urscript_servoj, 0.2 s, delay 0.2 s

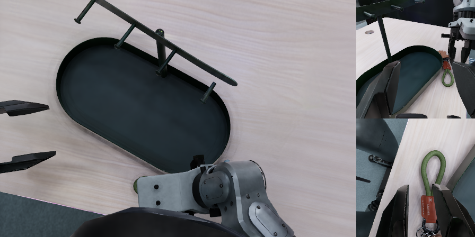R joints -29 -11 50 -2 -38 28 70, 144 36 52, -17 47 -87, 94 33 0, 23. L joints 4 46 11 26 -43 -28 -90, 180 210 167, 41 -90 -17, -91 -41 0, 55. Camera 114 16 807, 19 5 -98, 25 -97 0
servoj([-0.5073, -0.1994, 0.8648, -0.0275, -0.6667, 0.4846, 1.2285]) # right
rq_move(183) # right
servoj([0.0721, 0.7976, 0.1843, 0.4503, -0.7431, -0.4851, -1.5694]) # left
rq_move(83) # left

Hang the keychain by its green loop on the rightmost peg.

servoj([-0.5110, -0.1774, 0.8680, 0.0247, -0.6567, 0.4607, 1.1916]) # right
rq_move(186) # right
servoj([0.0733, 0.7987, 0.1843, 0.4482, -0.7446, -0.4855, -1.5689]) # left
rq_move(84) # left
